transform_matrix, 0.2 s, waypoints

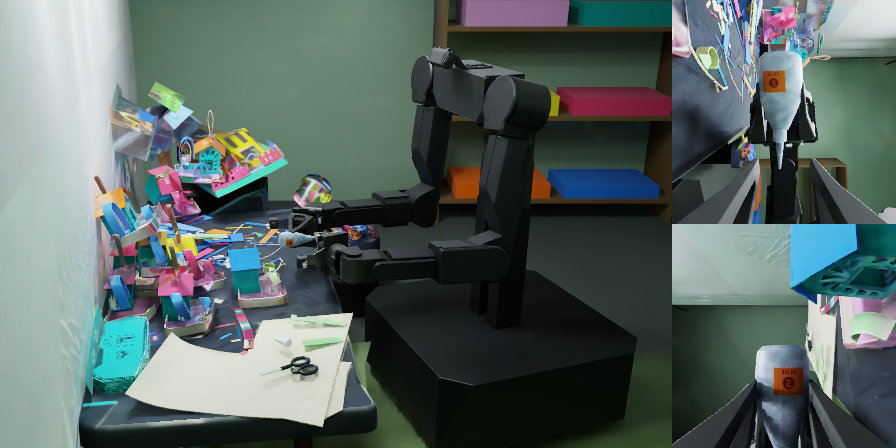R 481 -30 119, 63 78 0, -1 1 -100, 37. L 432 28 123, 16 -99 1, -1 1 100, 39. Camera 990 1686 810, -32 -88 -34, -94 34 0
right matrix: 0.779 -0.008 0.628 0.481 -0.627 0.006 0.779 -0.030 -0.010 -1.000 0.000 0.119; gripper: 0.037
left matrix: 0.988 -0.011 0.156 0.432 0.156 0.005 -0.988 0.028 0.010 1.000 0.007 0.123; gripper: 0.039

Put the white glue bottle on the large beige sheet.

right matrix: 0.780 -0.003 0.626 0.480 -0.626 0.002 0.780 -0.029 -0.003 -1.000 -0.001 0.120; gripper: 0.000
left matrix: 0.988 -0.014 0.153 0.436 0.153 0.002 -0.988 -0.009 0.013 1.000 0.004 0.122; gripper: 0.040
